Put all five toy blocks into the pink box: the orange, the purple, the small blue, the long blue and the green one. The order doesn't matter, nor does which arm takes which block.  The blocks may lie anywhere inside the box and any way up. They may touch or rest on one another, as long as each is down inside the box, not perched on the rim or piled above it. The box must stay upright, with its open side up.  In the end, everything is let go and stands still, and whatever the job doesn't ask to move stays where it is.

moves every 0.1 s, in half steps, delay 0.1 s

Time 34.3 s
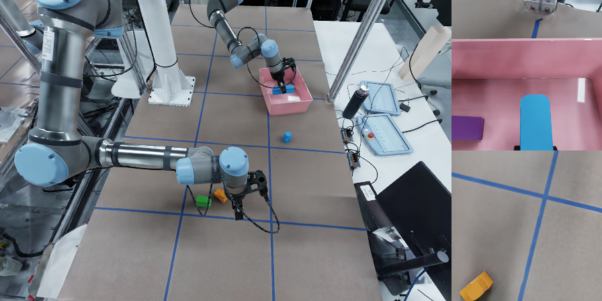C556 R506716326504600499516499401087 L579742513542591506514500401031

L500550502
L500550500
L500550500
L500550500
L500546500
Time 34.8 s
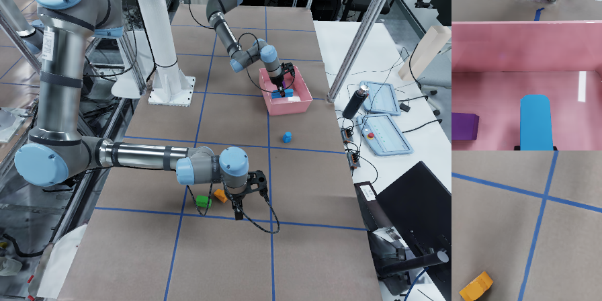C556 R506716326504600499516499401087 L580749513542591506514500401031

L500542502
L500534502
L500526502
L500518502500500500519
L500512500500500500519
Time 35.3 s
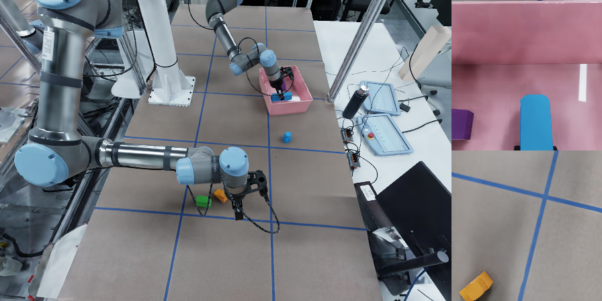C556 R506716326504600499516499401087 L580755513542591506514500401031

L500506500500500500519
L500504500500500500519
L500484500500498500512
L500466500
L500432502
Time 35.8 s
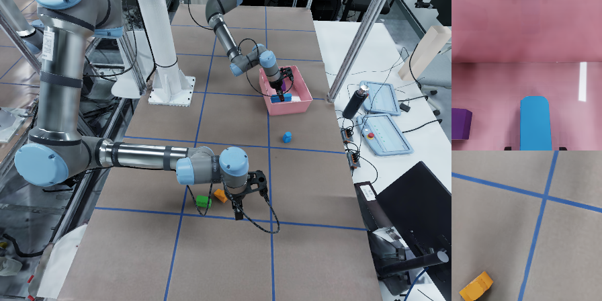C556 R506716326504600499516499401087 L579755513542591506514500401050

L503402506
L497376527500500500538
L487356544500500500538
L474352570500500500538
L464352591500500500537
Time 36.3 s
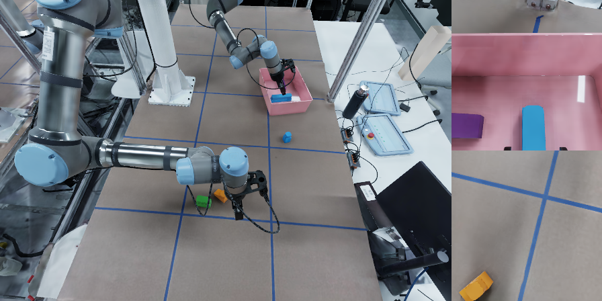C556 R506716326504600499516499401087 L579740514542591506514500401058

L454358608500500500522
L464394591500500500508
L459398597
L458402604
L451396615
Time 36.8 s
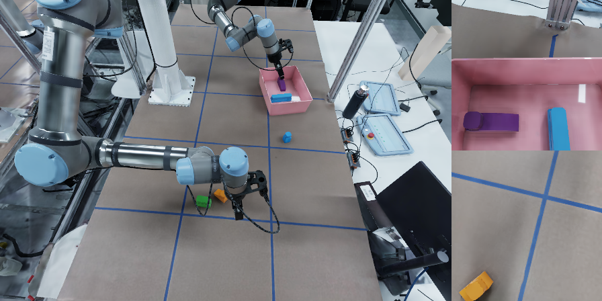C556 R506716326504600499516499401087 L573721527542591506514500401088

L447390627
L443386634
L456412606
L454414608
L453414610
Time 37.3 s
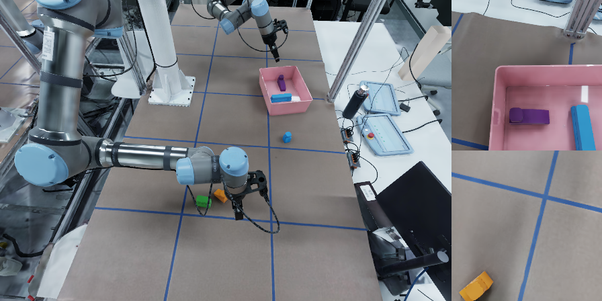C556 R506716326504600499516499401087 L565706544542591505514500401088

L448406621
L443400632
L440396638
L452420608
L451420611
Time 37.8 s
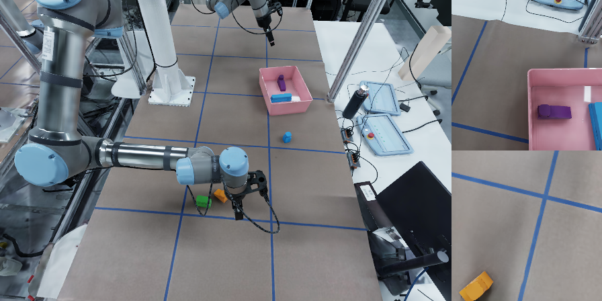C556 R506716326504600499516499401087 L557692561542591505514500401088

L449418613
L444410625
L448414621
L451420613
L460436591
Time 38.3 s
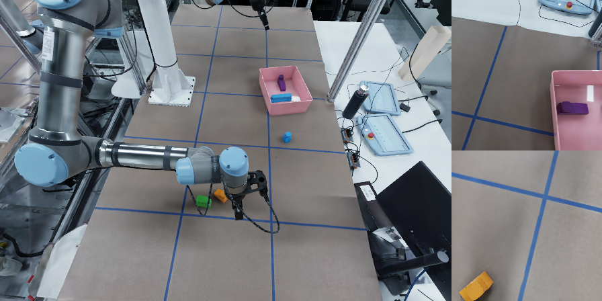C556 R506716326504600499516499401087 L550679578542590505514500401088

L468450572
L480466549
L488480532
L492488519
L497494510
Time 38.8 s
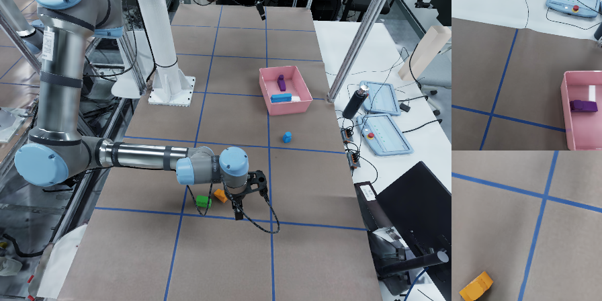C556 R506716326504600499516499401087 L545672588542590505514500401088

L499498508
L499498506
L500500504
hold
hold
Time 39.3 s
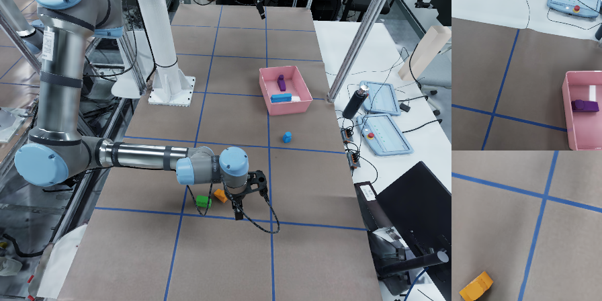C556 R506716326504600499516499401087 L545672589542591506514500401088

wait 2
R496504502
R487518510500504500500
R470538522498508502500
R450560534496514502500
R429580547496518504500
R408592557496522504500
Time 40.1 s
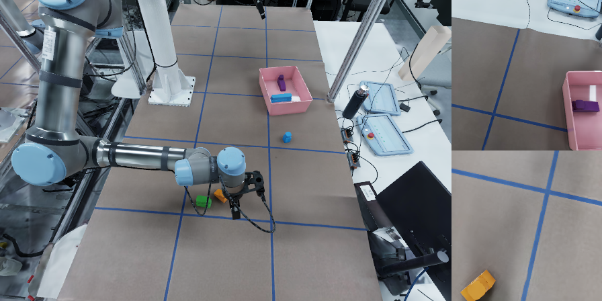C556 R503720328504600499514498401087 L545672589542591506514500401088

R391598563498526504500
R375596569498528502500
R365586570500530502500
R359574569502530502500
R361558565502530502500
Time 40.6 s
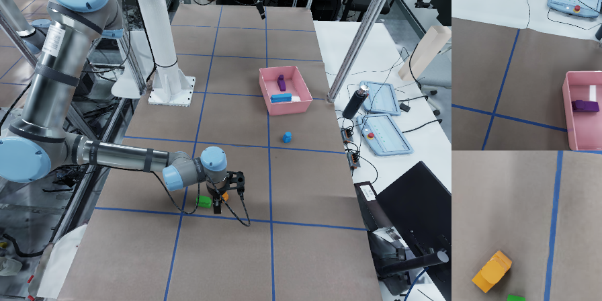C556 R487734337501600497500497400087 L545672589542591506514500401088

R366544558504530502500
R381530548504526502500
R400518540506522501500
R425510529504518502500
R452504518504512502500
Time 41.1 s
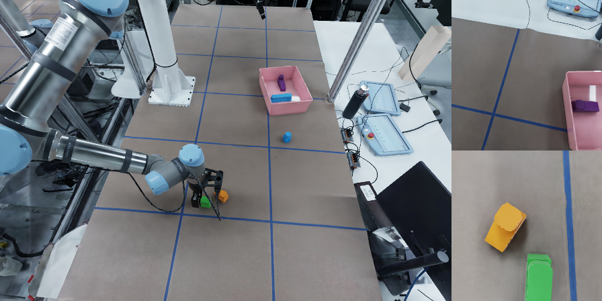C556 R468741346500600499486499401087 L545672589542591506514500401088

R471502509502506500500
R487500506
R492500503
hold
hold
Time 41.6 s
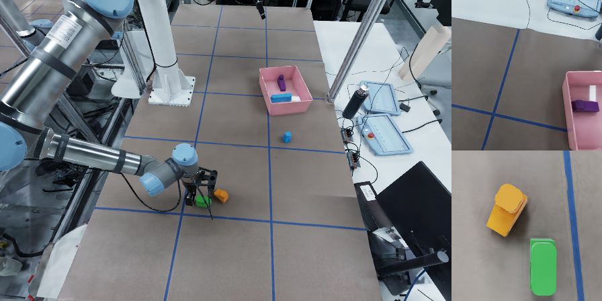C556 R463742347500600500483500402087 L545672589542591506514500401088

hold
hold
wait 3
R508506497
R515514494
R521522491
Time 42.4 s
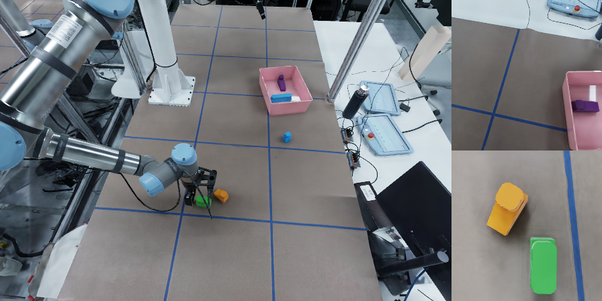C556 R463742347500600500483500402087 L545672589542591506514500401088

R525528489500502500500
R527532489
R527534489
R525536491
R523538491
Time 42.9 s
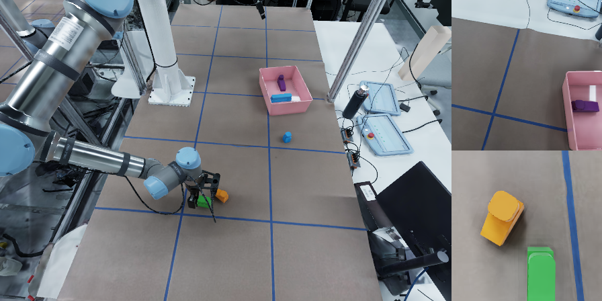C556 R466746346500600500482500402087 L545672589542591506514500401088

R521540493
R519542494
R517542494
R516542496
R512542497
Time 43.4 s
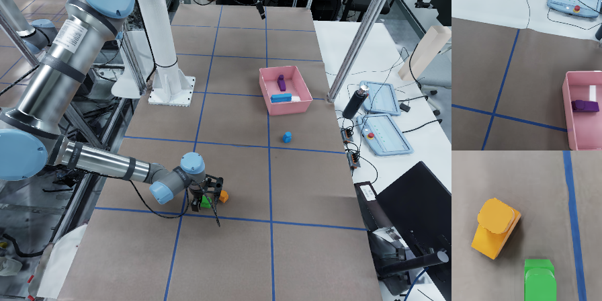C556 R469751345500600500482500402087 L545672589542591506514500401088

R510540499
R506536499500500500460
R504530500500500500460
R504520500500500500460
R502512500
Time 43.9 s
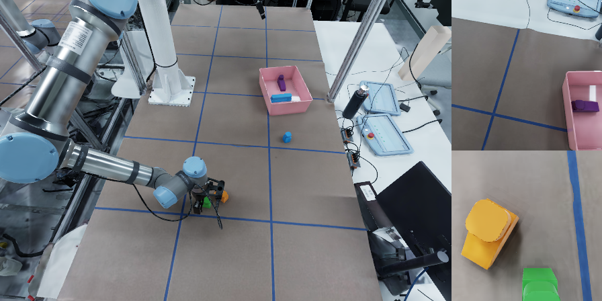C556 R470757344500600500482500402083 L545672589542591506514500401088

R502504502500500500460
R502500502500500500460
R502498502500500500460
R502498502500500500460
R502498502500500500460
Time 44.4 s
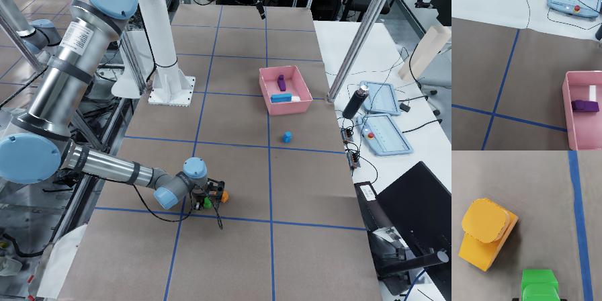C556 R470758344500600500482500402038 L545672589542591506514500401088

R502496500500500500468
R502482500500500500469
R502466500500500500469
R503436506
R505408511
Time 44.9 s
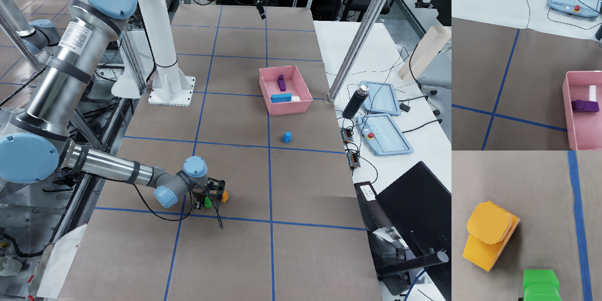C556 R471756344500600500482500402031 L545672589542591506514500401088

R516386536500498502490
R527372559500496502490
R538368582500494500490
R546368597500492500490
R553372609500492500490
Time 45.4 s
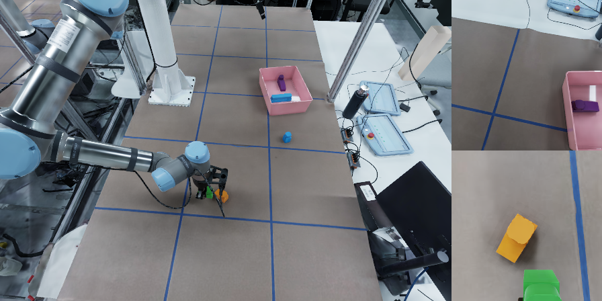C556 R474739351500600500483500401031 L545672589542591506514500401088

R556376616500490500490
R561380624500490500490
R561382628500490500490
R564386629500490500490
R564388629500490500490
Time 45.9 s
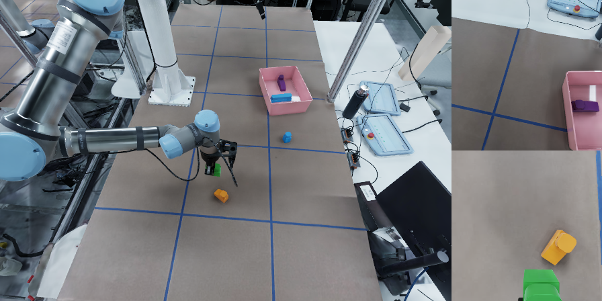C556 R482721368500600500488500401031 L545672589542591506514500401088

R564390631500490500490
R564392633500490500490
R564394633500490500490
R566394635500490500490
R566396635502490500490
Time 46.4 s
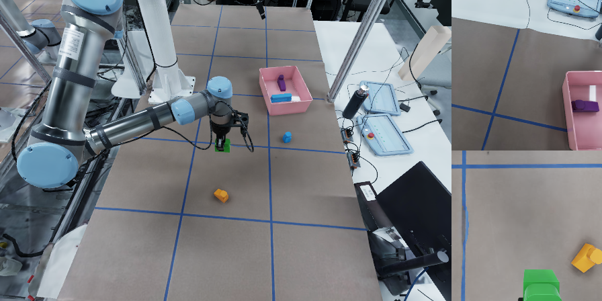C556 R492705388500600500493500400031 L545672589542591506514500401088

R566396635502490500490
R559406624502492500490
R553416610500492500490
R541434588500492500490
R532448569500490500490
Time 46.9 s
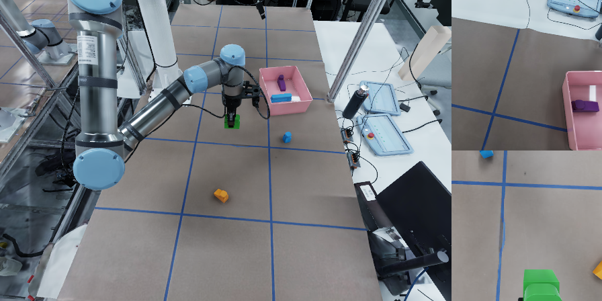C556 R502690407500600500497500400031 L545672589542591506514500401088

R521466544500492500490
R513480527
R508490515
R505494507
R503498506
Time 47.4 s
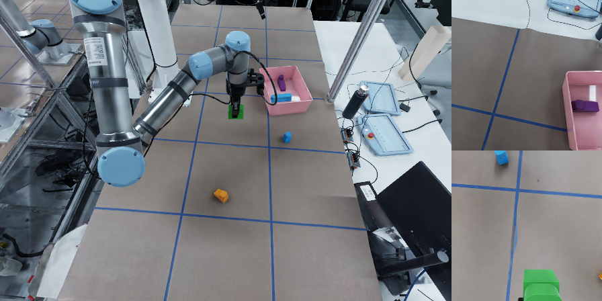C556 R505685413499600500501500400031 L545672589542591506514500401088

R502498504
hold
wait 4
R506506501
R523516511
R552532528
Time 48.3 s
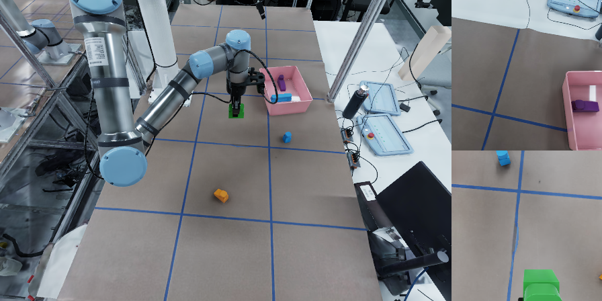C556 R505685414500600500501500400031 L545672589542591506514500401088

R585550552498498500490
R618570579498496500490
R646588610498494500490
R670602641498492500490
R684612676498492500490
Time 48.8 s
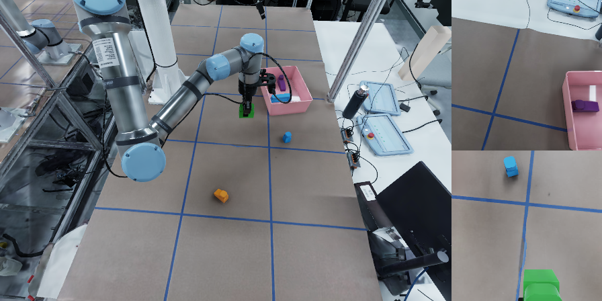C556 R519693422499600500503500400031 L545672589542591506514500401088

R644588644498494500490
R645590670498494500490
R642592697498494500490
R610572662
R614576696500494500490
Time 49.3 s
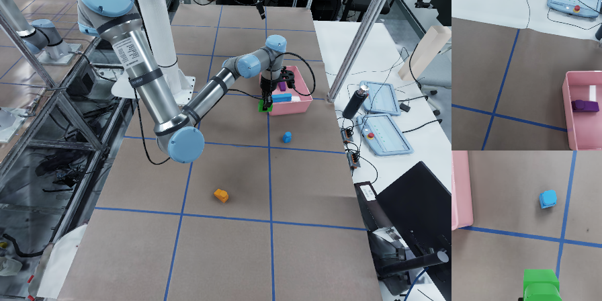C556 R543707447499600498506498400031 L545672589542591506514500401088

R609576725500494500490
R584560685
R582560716500494500490
R572556737502494500490
R555542691
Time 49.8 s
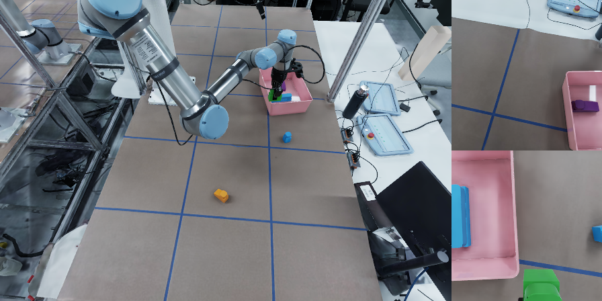C556 R558718476499600498509498400031 L545672589542591506514500401088

R547540712502494500490
R536534719502494500490
R527530730502494500490
R517522730
R507516711
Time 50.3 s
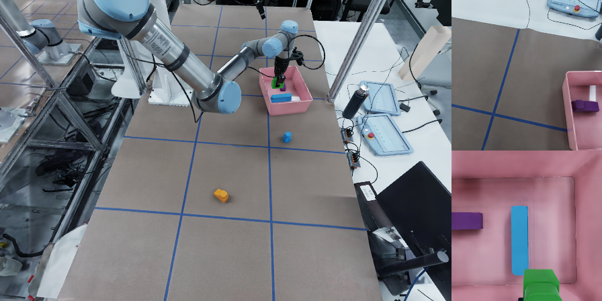C556 R565724509499600499512499401031 L545672589542591506514500401088

R499510675502496500490
R495504629
R494502583
R496502549
R497500527
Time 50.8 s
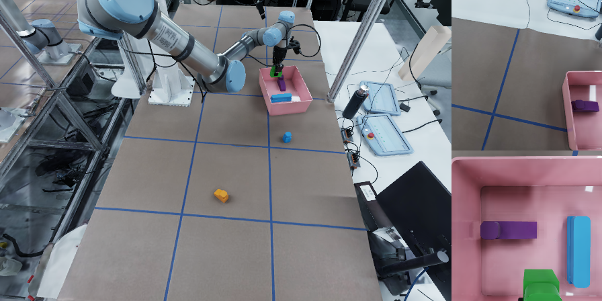C556 R566725533499600500514500401031 L545672589542591506514500401088

R498500514
R499500508
R498500504
hold
hold
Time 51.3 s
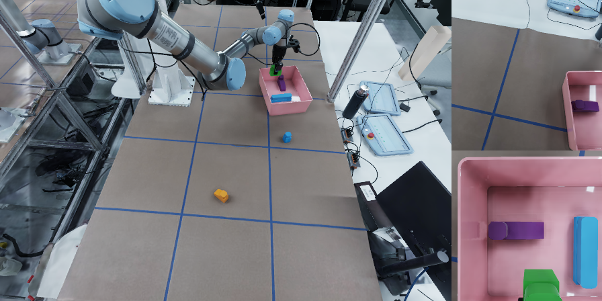C556 R565725535499600500514500401031 L545672589542591506514500401088

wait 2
R500512500
R500524500
R500536500
R500544498
R500546498
R500548498
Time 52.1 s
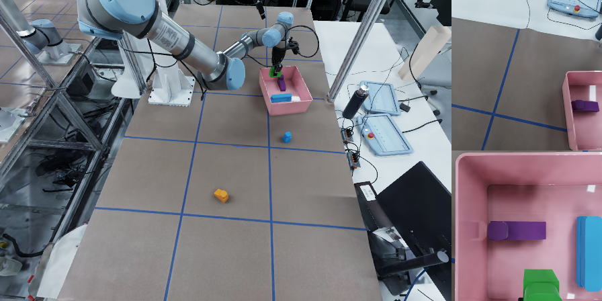C556 R565729536500600500514500401031 L545672589542591506514500401088

R500550498
R500550498
R500550498
R500550498
R500550500
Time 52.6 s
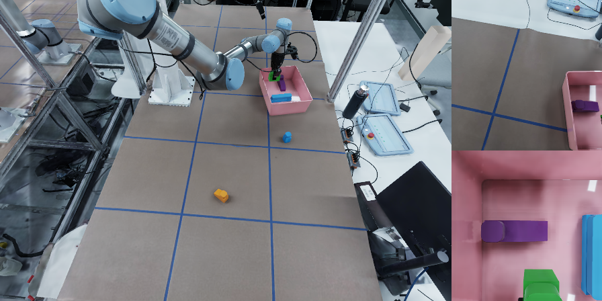C556 R565736535499600500514500401031 L545672589542591506514500401088

R500550500
R500548500
R500548498
R500548498
R500548498
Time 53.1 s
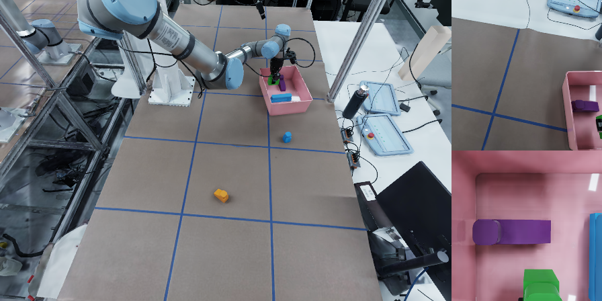C556 R565744535499600500514500401031 L545672589542591506514500401088

R500548500
R500550500
R500546500
R500542500
R500534500
